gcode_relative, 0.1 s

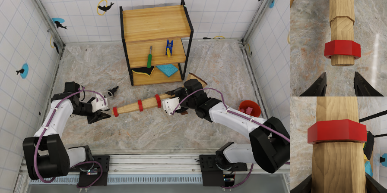R 276 -72 122, 48 63 -62, 69 17 71, 54. L 206 210 119, 16 -68 -71, -97 -24 0, 35. Camera -179 5 951, 49 3 -87, 0 -100 -4

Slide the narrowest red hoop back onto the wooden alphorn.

T1 G91 G1 X0.0 Y0.0 Z0.0 A0.0 B0.0 C0.0 S40.7
T2 G91 G1 X-0.3 Y0.0 Z-0.2
